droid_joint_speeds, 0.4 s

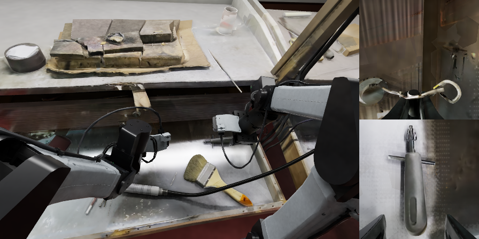R joints -18 105 60 -36 -12 -100, 331 -304 60, 20 15 -97, 97 -15 18, 55. L joints -39 110 41 36 -26 70, 389 8 89, 86 -14 -50, -50 1 -87, 11. Camera 46 -5 615, 55 -20 -81, -21 -97 10

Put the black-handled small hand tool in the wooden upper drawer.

[0.00, 0.14, -0.05, 0.18, -0.02, -0.12, 0.43, 0.01, 0.02, 0.01, -0.01, 0.03, -0.01, 1.00]
